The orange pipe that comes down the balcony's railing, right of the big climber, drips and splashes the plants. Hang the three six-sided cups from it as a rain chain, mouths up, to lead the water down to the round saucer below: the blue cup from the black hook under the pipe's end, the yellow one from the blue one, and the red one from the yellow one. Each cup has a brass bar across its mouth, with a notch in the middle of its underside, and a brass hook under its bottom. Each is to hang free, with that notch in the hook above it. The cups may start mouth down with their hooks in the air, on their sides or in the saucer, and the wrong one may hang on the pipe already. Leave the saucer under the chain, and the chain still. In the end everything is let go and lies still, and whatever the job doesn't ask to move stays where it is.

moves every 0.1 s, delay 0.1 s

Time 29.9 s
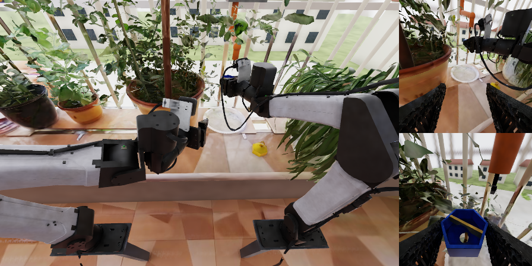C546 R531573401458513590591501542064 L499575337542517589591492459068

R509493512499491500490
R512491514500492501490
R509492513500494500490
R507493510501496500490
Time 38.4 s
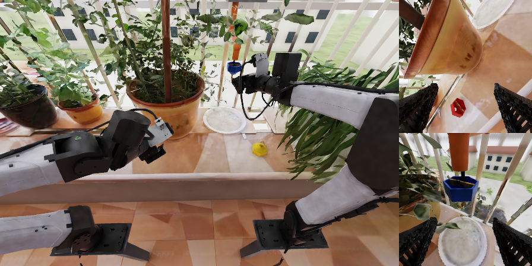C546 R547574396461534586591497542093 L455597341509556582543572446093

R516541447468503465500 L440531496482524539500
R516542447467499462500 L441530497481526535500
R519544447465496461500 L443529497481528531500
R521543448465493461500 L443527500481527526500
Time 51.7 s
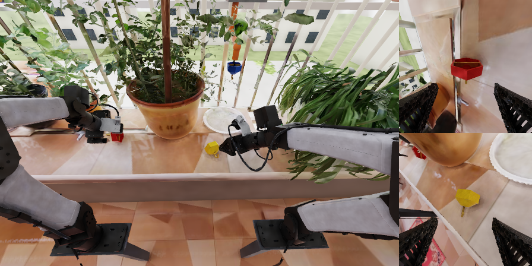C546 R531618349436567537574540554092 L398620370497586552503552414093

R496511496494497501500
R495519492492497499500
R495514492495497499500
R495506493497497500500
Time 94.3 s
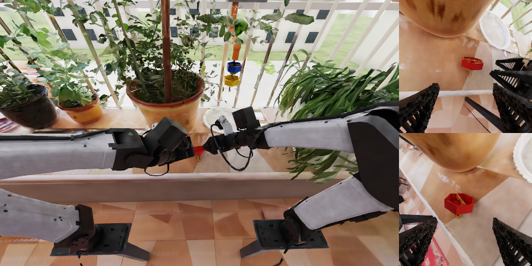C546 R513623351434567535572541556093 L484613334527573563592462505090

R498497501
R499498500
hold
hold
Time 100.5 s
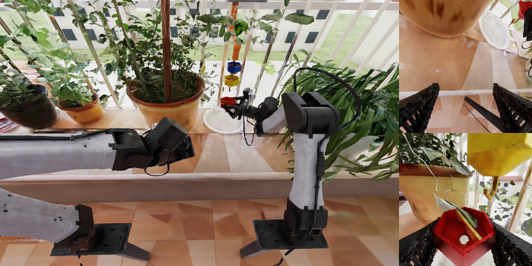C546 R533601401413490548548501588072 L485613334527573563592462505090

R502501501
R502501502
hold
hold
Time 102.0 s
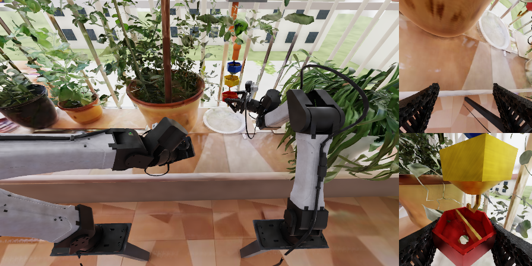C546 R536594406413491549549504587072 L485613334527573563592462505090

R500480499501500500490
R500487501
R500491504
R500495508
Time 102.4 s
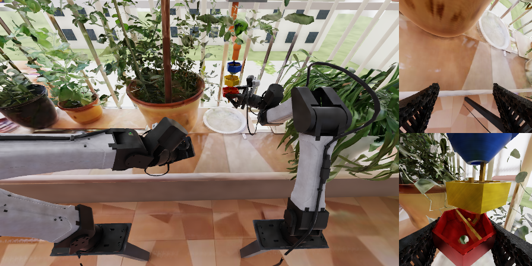C546 R536589406413490548548502588072 L485613334527573563592462505090

R500497510
R499500510500500500490
R499505509
R500509508
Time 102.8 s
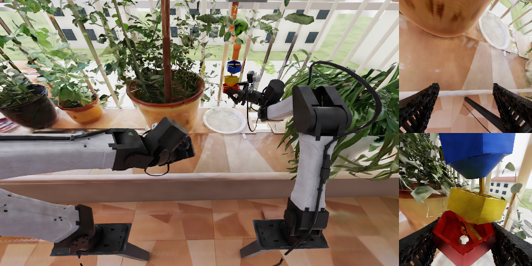C546 R536585408413490548548500588072 L485613334527573563592462505090

R500511507
R499513506
R499514505
R500514505
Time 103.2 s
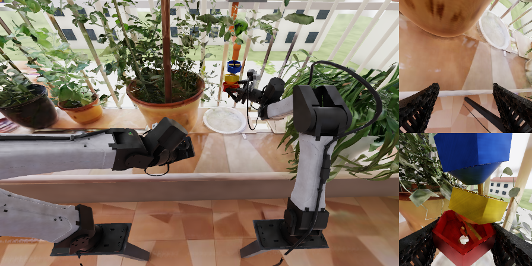C546 R536585409413490548548501588072 L485613334527573563592462505090

R500514505
R500514505
R500514504
R499512503
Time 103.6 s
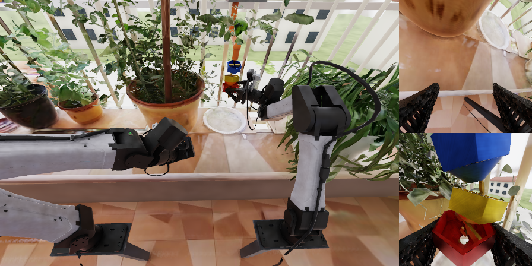C546 R536587410413490548548502588072 L485613334527573563592462505090

R500506501
R500502501
hold
hold
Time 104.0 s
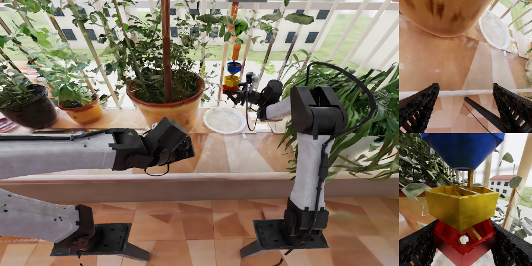C546 R536588410413491548548503588072 L485613334527573563592462505090

hold
hold
hold
hold
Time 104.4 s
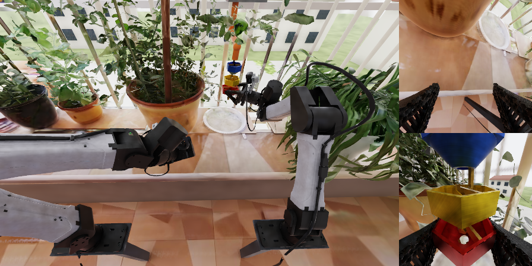C546 R536588410413491548548503588072 L485613334527573563592462505090

hold
hold
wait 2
R500499498503500500490
R500498497505500500490
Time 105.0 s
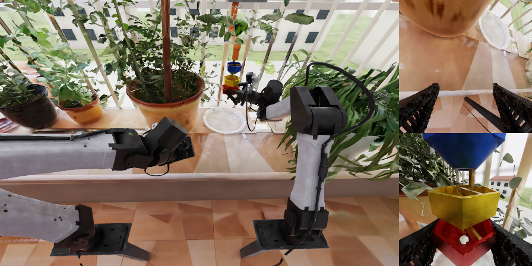C546 R536588410413490548548501588072 L485613334527573563592462505090

R500504496503500500490
R500512496
R500515498497500500490
R500518500495500500490
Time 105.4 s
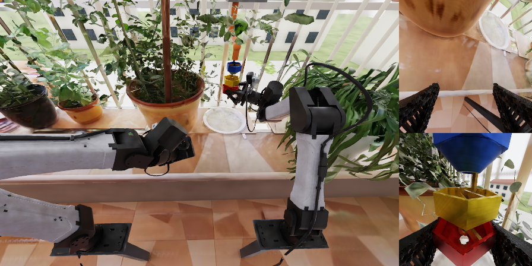C546 R536588410413488547548497588072 L485613334527573563592462505090

R500515500495500500490
R500512499495500500490
R500509499496500500490
R500507498496500500490
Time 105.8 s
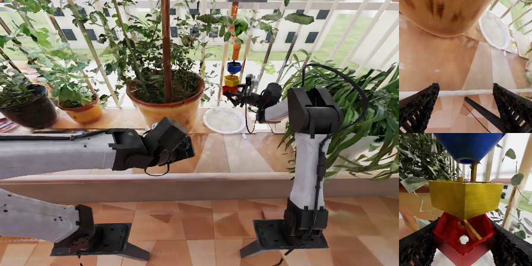C546 R536590410413489547548498588072 L485613334527573563592462505090

R500507498496500500490
R500507498496500500490
R500507499496500500490
R500507499496500500490
R500507499496500500490
R500505499497500500490
R500502499
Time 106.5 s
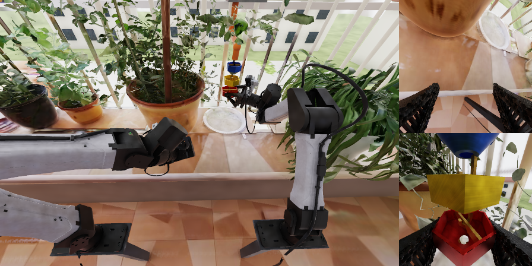C546 R536592410413490548548501588072 L485613334527573563592462505090

hold
hold
R499499500500500500523
R499499500500500500523
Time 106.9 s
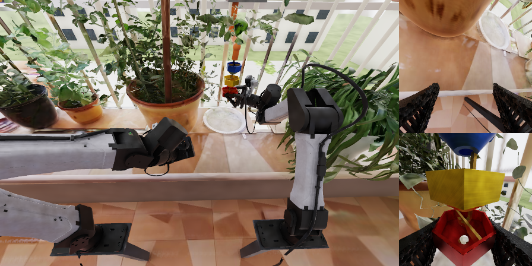C546 R536592410413490548548501588073 L485613334527573563592462505090

R499499500500500500521
R500499499
R502492495501499500500
R504484492502497501500
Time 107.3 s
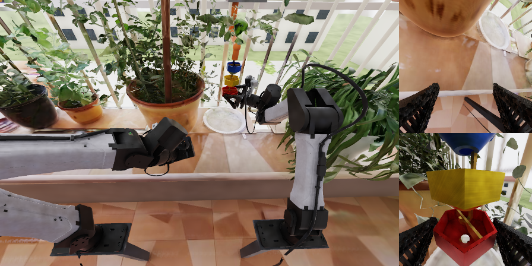C546 R536593409413491548548502588093 L485613334527573563592462505090

R514480484505497501500
R525476477507496500500
R534480470507497500500
R536482466507498499500
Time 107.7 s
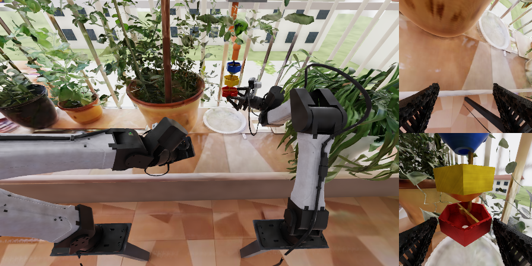C546 R543593406413490549549504587093 L485613334527573563592462505090

R525493466505498499500
R513502469503497499500
R503498478503497499500
R498492485504496499500
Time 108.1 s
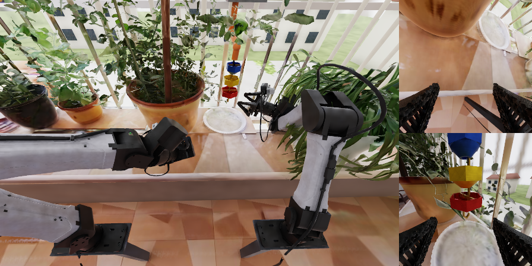C546 R551597399415492552551506586093 L485613334527573563592462505090

R497485491506496499500
R497483492507497499500
R497483493506497499500
R497484493505497499500
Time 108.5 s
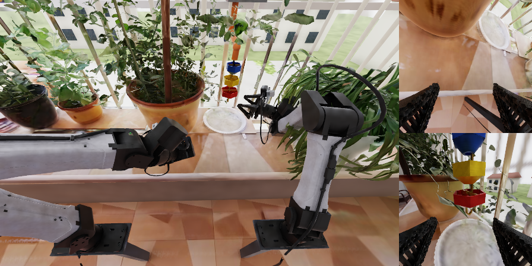C546 R551597398414491551551505586093 L485613334527573563592462505090

R497486494504497499500
R498490496503498499500
R499496498
hold
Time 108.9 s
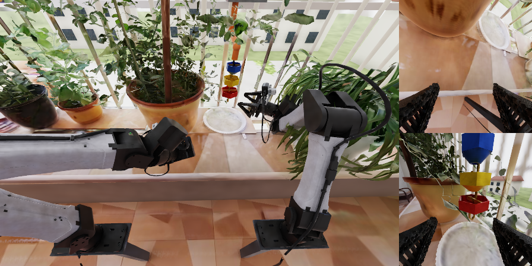C546 R550593396413490548548501588093 L485613334527573563592462505090

hold
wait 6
R503509511496509500500
R506517522492519500500
R509520517489532496500
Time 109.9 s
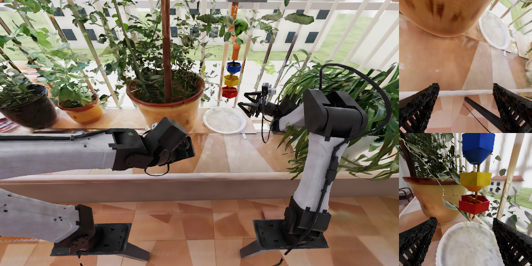C546 R551594397415491552552503586093 L485613334527573563592462505090

R510521509487540492500
R509517493487544488500
R511513485489545485500
R509513479490540485500
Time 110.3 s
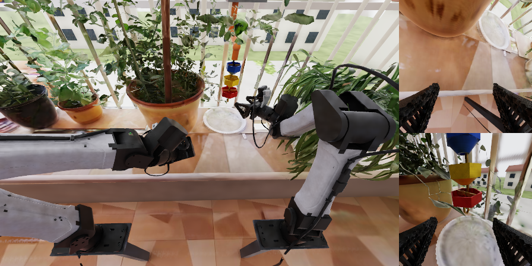C546 R549595393438503578578508562093 L485613334527573563592462505090

R506512478492535486500
R503503483496523491500
R500495486500514496500
R504497494501509498500
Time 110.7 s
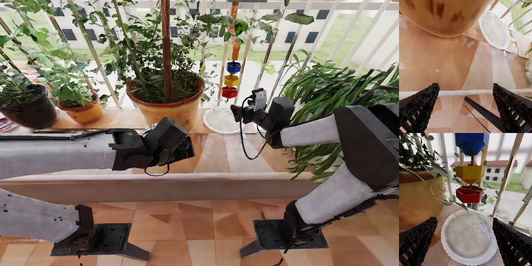C546 R546592385456510589590502544093 L485613334527573563592462505090

R505502499500506498500
R504507501499504498500
R503507501499503498500
R502506501
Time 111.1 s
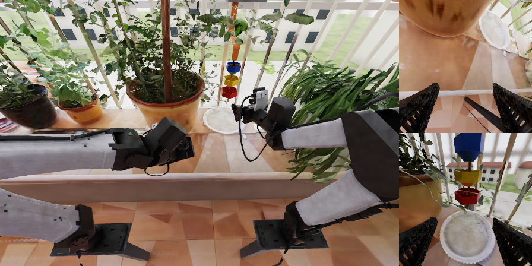C546 R547591385460509591591502540093 L485613334527573563592462505090

R502506500
R501506500
R500505500
R500503501
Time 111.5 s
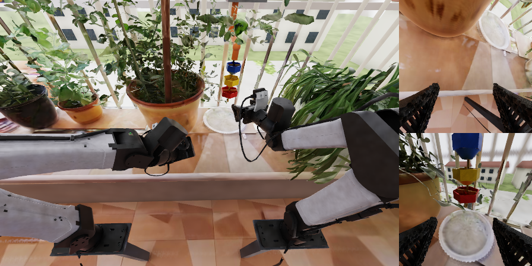C546 R547592385461510592592501539093 L485613334527573563592462505090

hold
R500502501
hold
hold
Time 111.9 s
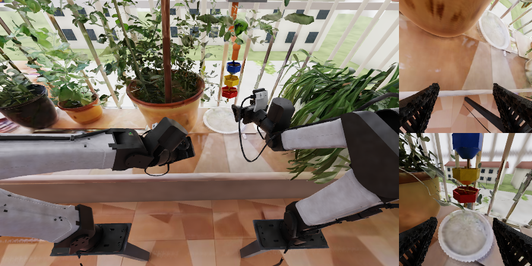C546 R547593385462510592592501539093 L485613334527573563592462505090

hold
hold
hold
hold
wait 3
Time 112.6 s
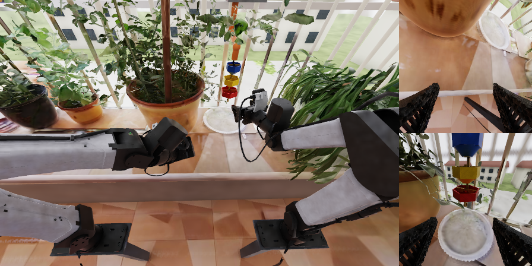C546 R547593385462511592592501538093 L485613334527573563592462505090

hold
hold
hold
hold
